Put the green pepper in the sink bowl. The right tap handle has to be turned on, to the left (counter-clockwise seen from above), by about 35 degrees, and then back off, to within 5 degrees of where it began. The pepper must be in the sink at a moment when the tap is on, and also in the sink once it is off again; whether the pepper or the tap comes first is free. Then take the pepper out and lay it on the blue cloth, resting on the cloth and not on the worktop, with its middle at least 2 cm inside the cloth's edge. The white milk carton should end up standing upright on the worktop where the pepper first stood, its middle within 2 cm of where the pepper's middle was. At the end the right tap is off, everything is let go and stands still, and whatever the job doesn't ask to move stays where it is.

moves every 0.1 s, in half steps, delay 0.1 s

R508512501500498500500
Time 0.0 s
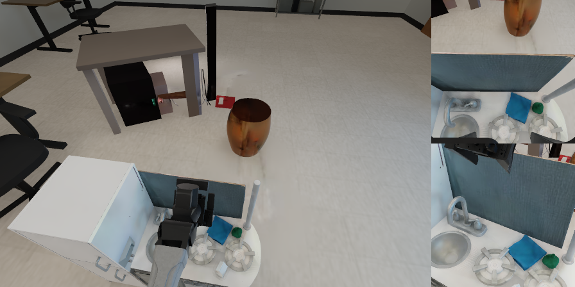C547 R484673328511570571599499486074

R519524500500496500500
R537554498500490500500
R550590490493484502500
R561628483489476502494
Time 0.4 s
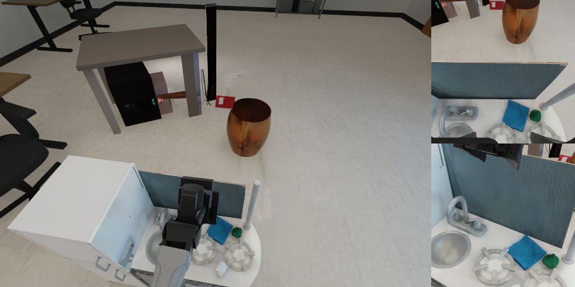C547 R489673330512565575599499485074

R566646487489470502494
R568664488486466504492
R563674484485462507495
R561670483487460508500
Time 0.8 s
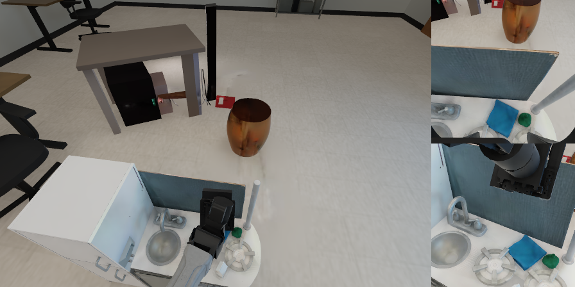C547 R505690331507565576600498492061

R558664485491460507500
R555662488494460506500
R552662486495460507500
R544658490495462507500
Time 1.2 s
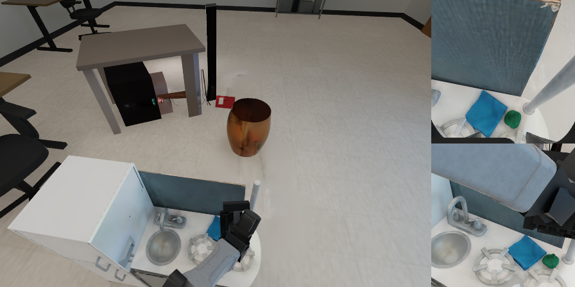C547 R520713331496566575600499506061

R545642499500466506500
R536610517506472502500
R525590526506478500500
R503568520504484501500
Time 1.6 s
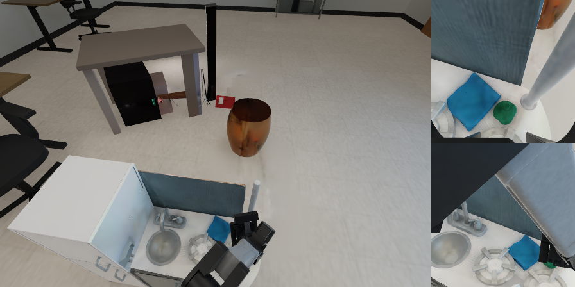C547 R528735331485567572598502519061

R493556514501490503500
R488540504499494504500
R490530499498496506500
R489524496496496505500
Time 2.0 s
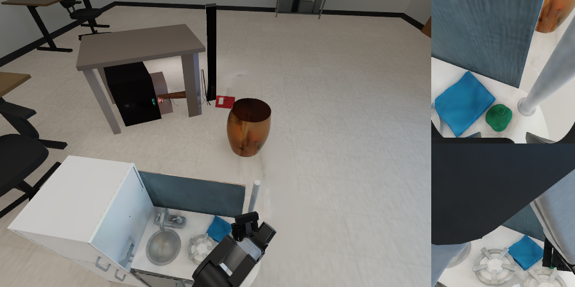C547 R530740334483566573597500523061

R489524496496496505500
R487524493496496505500
R486526491496496505500
R486524491496498505500
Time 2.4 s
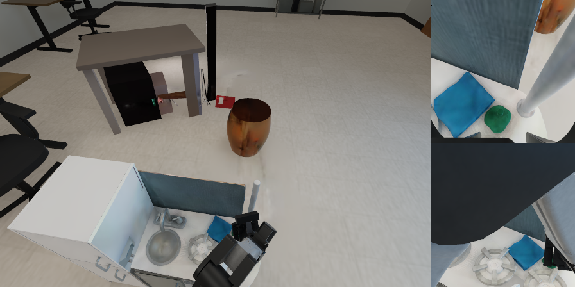C547 R530741334482566573597500523061

R489516494
R491508495
R493506495
R493504495
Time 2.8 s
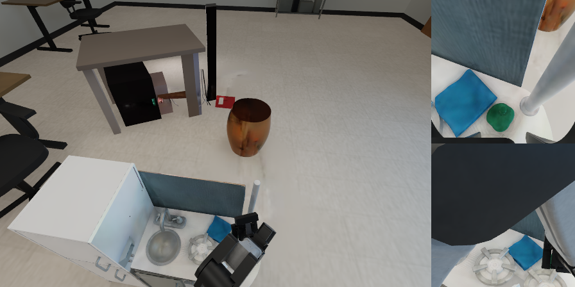C547 R529743334481566573597502524061

R493504495
R495504496
R493504495
R495504496
R496502499
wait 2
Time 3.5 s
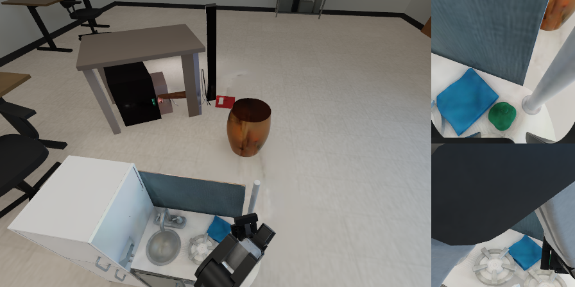C547 R529743333481566572597502524061

R497512508504500501500
R497522516508500503500
R488546523512500508500
R478562526514500514500
R474564525514500515500
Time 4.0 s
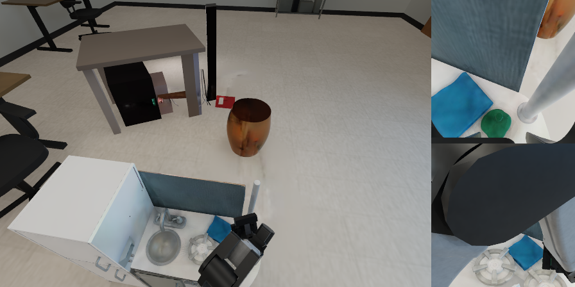C547 R530747338482561577597497525061

R472556520511502517500
R479536516509502516500
R483524511505502515500
R490512505502502511500
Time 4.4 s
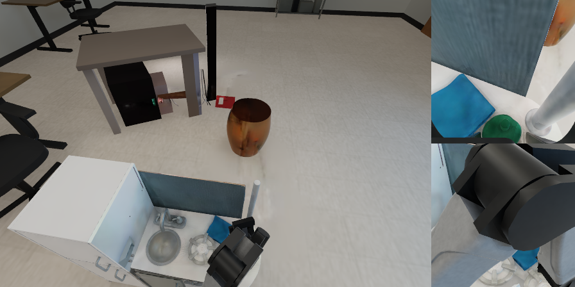C547 R527756341479554582597500525061

R496504505502500507500
R500498506
R502498507
R502498505
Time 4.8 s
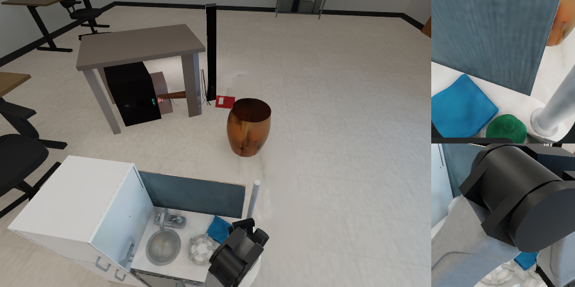C547 R526757341478553582597503525061

R504498506
R504498506
R506496506
R506496506
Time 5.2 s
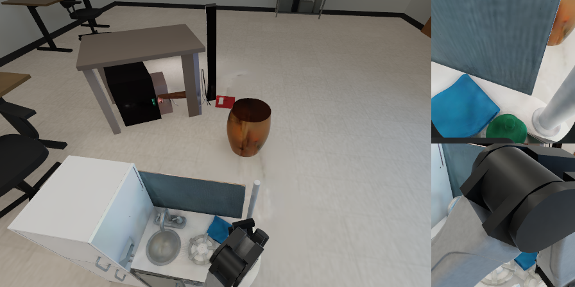C547 R525757341477553582597504525061

R506496506
R503498503
hold
hold
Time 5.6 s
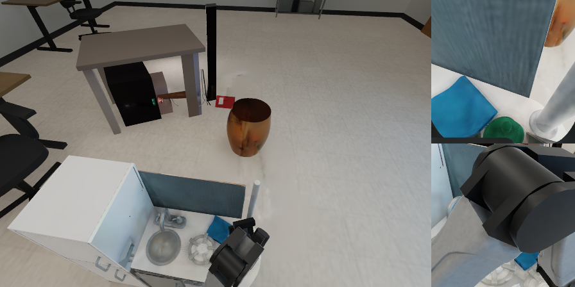C547 R526757342477552582597503525061

hold
R500500500500500500495
R500500500500500500495
R500500500500500500489
R500500500500500500489
R500498500500500500489
